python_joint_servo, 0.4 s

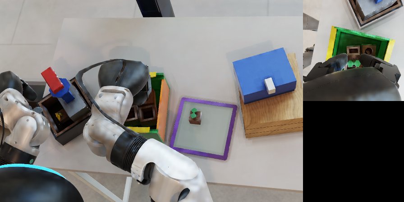R joints -63 10 57 36 -36 68 22, 341 80 101, -10 26 -96, 97 23 -4, 21, tips -20 75 128, -21 101 123, -51 43 53. L joints -31 32 -20 7 62 74 -40, 326 261 106, 15 -22 -96, 78 62 -2, 26, tips 20 64 126, 15 91 124, 47 33 51. Camera 1 -199 854, 40 25 -88, 12 -97 -23
right.servo_j([-1.106, 0.175, 0.999, 0.630, -0.631, 1.185, 0.380])
right.gripper.move(0.021)
right.move_thumb(-0.020, 0.075, 0.128)
right.move_index(-0.021, 0.101, 0.123)
right.move_middle(-0.051, 0.043, 0.053)
left.servo_j([-0.542, 0.553, -0.351, 0.120, 1.089, 1.293, -0.696])
left.gripper.move(0.026)
left.move_thumb(0.020, 0.064, 0.126)
left.move_index(0.015, 0.091, 0.124)
left.move_middle(0.047, 0.033, 0.051)

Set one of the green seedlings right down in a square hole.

right.servo_j([-1.059, 0.207, 0.965, 0.725, -0.610, 1.094, 0.284])
right.gripper.move(0.017)
right.move_thumb(-0.020, 0.074, 0.128)
left.gripper.move(0.032)
left.move_thumb(0.020, 0.065, 0.126)
left.move_index(0.015, 0.092, 0.124)
